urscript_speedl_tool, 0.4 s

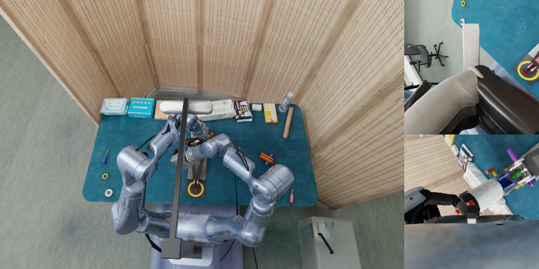R -52 922 400, 33 58 75, -56 76 -34, 11, tips -8 105 110, -23 113 142, -29 85 92, -45 83 82, -60 78 70. L -62 922 420, -62 71 -34, 61 71 35, 19, tips -3 95 111, 16 112 142, 19 65 66, 34 65 59, 50 71 53. Camera 1322, 0 89 46, 100 0 0

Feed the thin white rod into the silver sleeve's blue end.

speedl(in_tool([0.000, 0.000, 0.001, 0.01, 0.01, 0.00]), a=5) # right
rq_move(173) # right
set_thumb([-0.003, -0.005, 0.013]) # right
set_index([0.000, 0.016, 0.006]) # right
set_middle([0.000, 0.000, 0.000]) # right
set_ring([0.000, 0.000, 0.000]) # right
set_little([0.000, 0.000, 0.000]) # right
speedl(in_tool([-0.001, 0.000, 0.001, 0.00, 0.00, 0.00]), a=5) # left
rq_move(255) # left
set_thumb([0.000, 0.000, 0.000]) # left
set_index([0.000, 0.000, 0.000]) # left
set_middle([0.000, 0.000, 0.000]) # left
set_ring([0.000, 0.000, 0.000]) # left
set_little([0.000, 0.000, 0.000]) # left
